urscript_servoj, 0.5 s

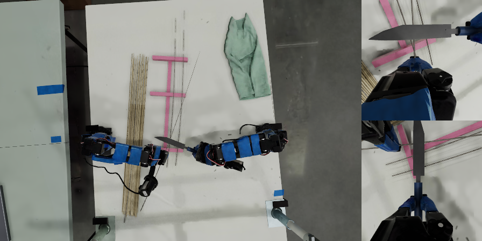R joints -7 16 -15 71 -120, -42 -43 84, -5 32 -95, 91 -37 -18, 15. L joints 11 5 4 63 -7, -58 67 77, -6 -31 -95, -37 -87 31, 2. Camera 27 24 809, 6 -1 -100, -2 -100 1
servoj([-0.1210, 0.2772, -0.2653, 1.2357, -2.1013]) # right
rq_move(223) # right
servoj([0.1993, 0.0943, 0.0697, 1.0979, -0.1204]) # left
rq_move(250) # left

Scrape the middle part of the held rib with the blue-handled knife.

servoj([0.1317, 0.0747, 0.0367, 1.1699, -1.9461]) # right
rq_move(255) # right
servoj([0.1884, 0.0956, 0.0694, 1.0988, -0.1243]) # left
rq_move(255) # left
